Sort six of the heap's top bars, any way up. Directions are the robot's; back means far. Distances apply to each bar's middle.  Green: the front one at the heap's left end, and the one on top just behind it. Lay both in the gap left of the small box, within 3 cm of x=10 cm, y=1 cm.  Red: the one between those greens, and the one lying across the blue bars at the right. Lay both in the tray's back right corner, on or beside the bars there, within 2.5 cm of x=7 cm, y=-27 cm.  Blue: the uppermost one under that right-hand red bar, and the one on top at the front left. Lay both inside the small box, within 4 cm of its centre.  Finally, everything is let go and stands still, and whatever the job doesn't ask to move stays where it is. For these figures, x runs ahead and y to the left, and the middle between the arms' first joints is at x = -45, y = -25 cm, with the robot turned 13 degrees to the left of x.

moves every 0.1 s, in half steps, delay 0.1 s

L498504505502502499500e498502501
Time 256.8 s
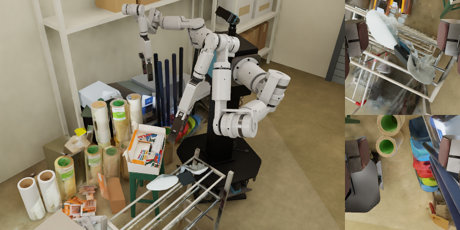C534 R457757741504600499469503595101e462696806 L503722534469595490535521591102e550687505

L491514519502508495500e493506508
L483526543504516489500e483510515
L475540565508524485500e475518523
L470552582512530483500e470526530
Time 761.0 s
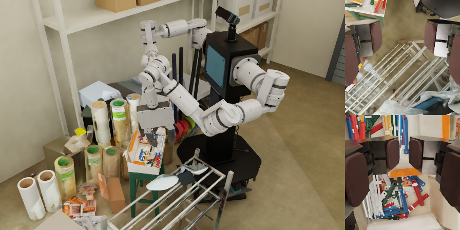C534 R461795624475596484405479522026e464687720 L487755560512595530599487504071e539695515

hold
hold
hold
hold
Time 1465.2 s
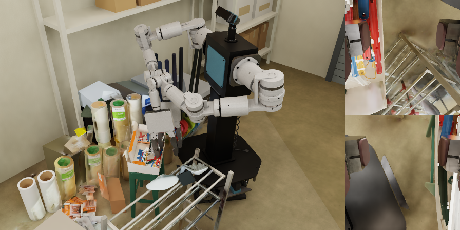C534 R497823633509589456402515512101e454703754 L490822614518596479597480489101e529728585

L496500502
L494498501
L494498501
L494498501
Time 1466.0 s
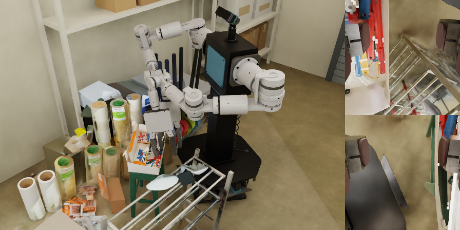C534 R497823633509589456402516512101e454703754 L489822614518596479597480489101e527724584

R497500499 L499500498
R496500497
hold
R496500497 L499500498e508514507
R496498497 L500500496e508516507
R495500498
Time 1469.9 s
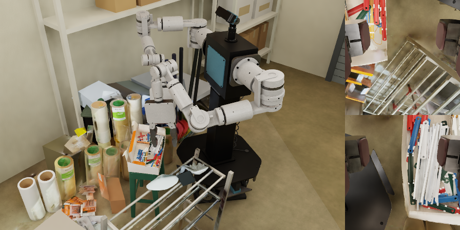C534 R486802641501592460401507512101e453683758 L488792601509600498599491488101e529726561

R496498502501500502500 L499494494504498500500e501494478
R496498502 L497494493
R497496504 L497494495503500501500
R497498504501500502500 L500496496
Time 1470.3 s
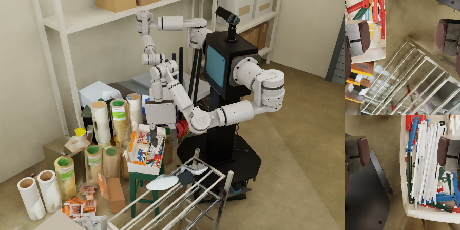C534 R486802641501592460401506512101e453682757 L488791600509600500599491488101e529726557

R496498502 L500496496503500501500
R496498502 L499494498
L498496496
R499498503e502484495 L498496496501498502500
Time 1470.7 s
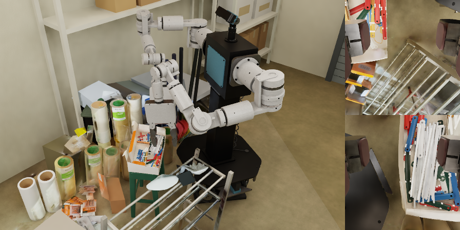C534 R485802641500592461401505513101e453681757 L488790600508600502599492488101e529726556

R499498503501500502500e502482495 L498496496504498503500
R495498503 L498496496
R496498502 L500496496
R496498502 L499496498
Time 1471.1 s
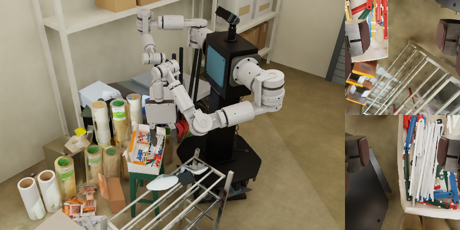C534 R485801642499592461401505513101e453679757 L488789599507600504599493488101e530726555

L499496498503500501500
R499498503501500502500 L498496496
Re502488495 L498496496
hold
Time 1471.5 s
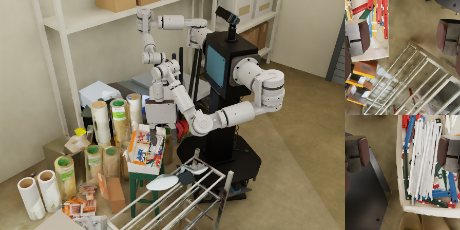C534 R484801642499592462401504513101e453679757 L488788599507600505599494488101e530726554

hold
hold
hold
R490464511503504501500 L486472498503500501500
R482428522504508500500 L472442493505498502500
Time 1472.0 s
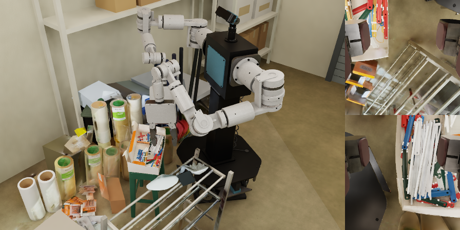C534 R484800643498593462401503513101e454676757 L487787599507600505599494488101e529725554

R468414526505510502500 L460434490506496504500
R460418528505510502500 L454438491509498505500
R467444520504508500500 L464460493506498504500
R475468512 L475478494
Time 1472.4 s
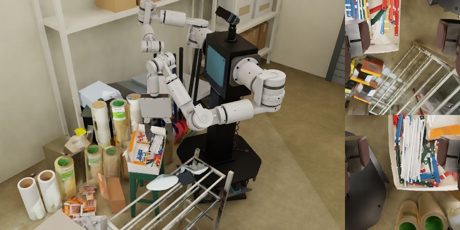C534 R479785649496594466402503519101e455667761 L480775596505599510599496489101e526716552

R483478510503504501500 L480486496503500501500
R483478510 L480488496
R483478510501504502500 L482488495503498501500
R484480512502504499500 L480488496
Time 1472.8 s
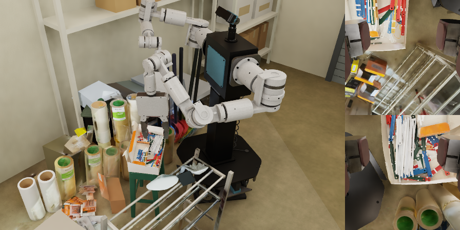C534 R475780651495595468403502522101e456664763 L476772596504599512599497490101e525712552

R486484509502504499500 L485490496
R482486508e507480506 L485492496503500501500
R480486509503504501500e507480506 L480492496
R475484512503506501500 L478492495
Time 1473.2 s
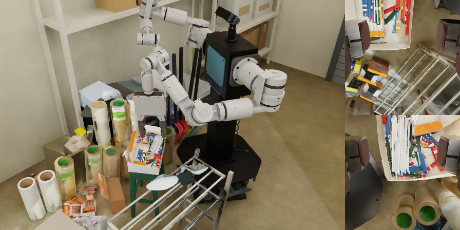C534 R472776654494595470403502525101e457661765 L472770595503599514599498490101e525709551

R477486513503504501500 L479492497503498501500
R478486510503504501500 L479492497
R480486509 L480492496
R482488508502504499500 L483492497503500501500
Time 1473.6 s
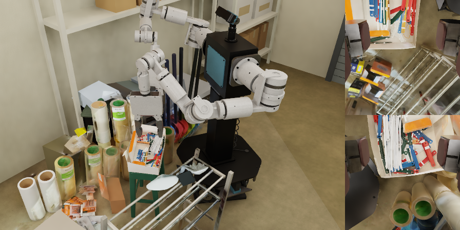C534 R468774656493596472404501528101e458659766 L468768594503599516600499491101e524706551

R489492505 L491496500
R490494502 L492498497
R486494504 L488498497
R485494505500502500500 L488498497
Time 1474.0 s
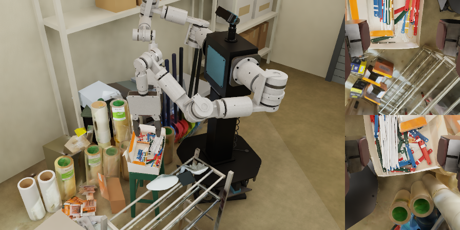C534 R465772657493596472404501529101e458659767 L465768594502599517600499491101e524704552

R487496506503504501500 L488498499
R489496505 L490498498
R490496502 L490498498503498501500
R490496502 L490500498
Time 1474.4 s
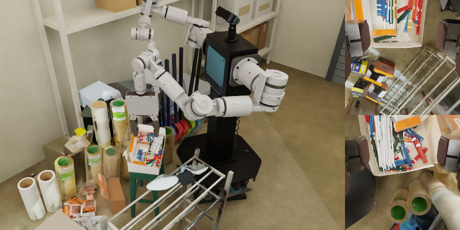C534 R462771658492596474405501531101e458658767 L463767593502599517600500491101e523702552

R491496504 L493500499
R491496504500502500500 L495498498
R493498503 L495500498
R495498503 L495500498
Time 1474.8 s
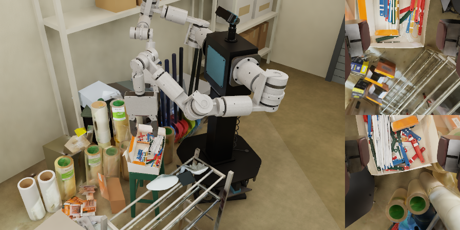C534 R460770659492596474405500532101e458658768 L461767593502598518600500492101e523701552

R495496503 L495500498
R495498503502502499500 L496498500
R494498501 L496500500
R496498500 L496500500
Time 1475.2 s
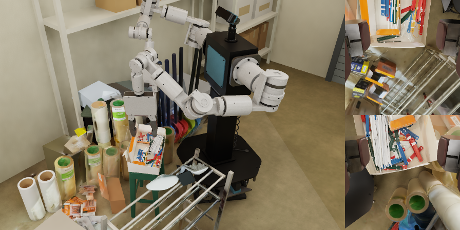C534 R459770660492596474406501533101e458658769 L460767593502598518600500492101e523700553

R496498502 L496500500
R496498502 L496498500
R495498503 L497500499
R496498502 L497500499
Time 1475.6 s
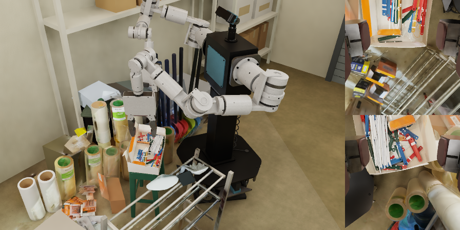C534 R459770660492596475406501533101e458658768 L460767593502598518600500492101e523700553

R496498502500502500500 L495500498
R496498500 L495498498503500501500
R494498501
R495498503 L497500499
